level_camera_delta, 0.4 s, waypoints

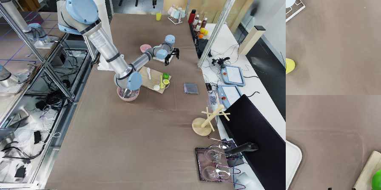R 235 879 990, 7 98 20, 0 20 -98, 34. L 163 738 1928, 11 99 3, -25 6 -97, 88. Camera 1009, 1 82 57, 100 -1 0

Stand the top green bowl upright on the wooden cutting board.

R447498659512504505499
